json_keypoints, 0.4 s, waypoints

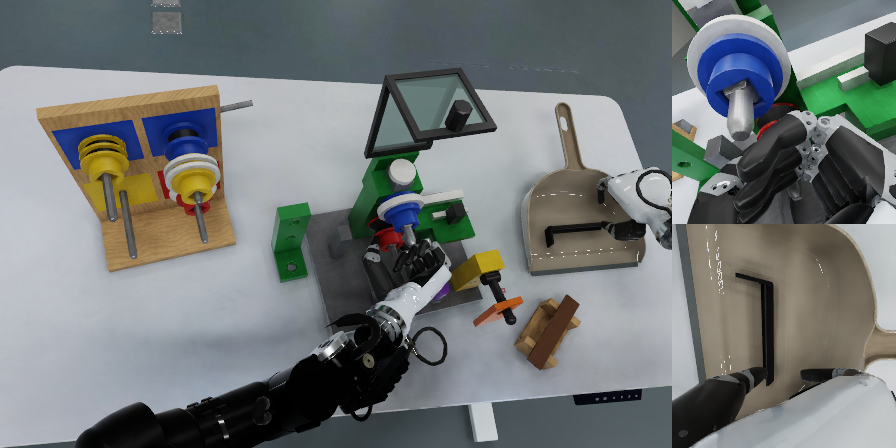R 475 -429 67, 25 6 -97, 96 10 25, 29, tips -33 98 197, -38 153 215, -44 110 161, -64 116 153, -85 122 146. L 410 -31 81, 86 18 -47, 0 -93 -36, 38, tips 40 103 193, 43 175 206, 46 120 151, 68 124 144, 89 128 137. Camera 146 195 762, 39 -19 -90, -7 -98 18
{"right": {"points": [445.2, -435.8, 183.5, 451.0, -431.2, 61.2, 498.6, -426.5, 73.6], "thumb": [-33.5, 98.3, 196.5], "index": [-37.7, 152.5, 215.3], "middle": [-43.6, 110.2, 160.7], "ring": [-64.3, 115.7, 152.8], "little": [-85.1, 121.5, 145.8]}, "left": {"points": [306.2, -52.6, 136.9, 410.0, -58.1, 70.1, 410.0, -3.7, 91.0], "thumb": [39.5, 102.6, 193.4], "index": [42.6, 175.2, 205.5], "middle": [46.2, 119.6, 151.4], "ring": [67.6, 124.2, 144.1], "little": [88.6, 127.8, 136.7]}}

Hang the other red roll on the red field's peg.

{"right": {"points": [445.2, -435.9, 183.5, 449.6, -431.4, 60.8, 500.0, -426.3, 74.0], "thumb": [-33.4, 98.5, 196.4], "index": [-37.8, 152.2, 215.2]}, "left": {"points": [298.6, -53.9, 135.7, 402.5, -50.3, 72.7, 402.4, -14.2, 86.6], "thumb": [39.8, 105.8, 193.5], "index": [42.6, 175.4, 205.5], "little": [88.5, 127.8, 136.7]}}
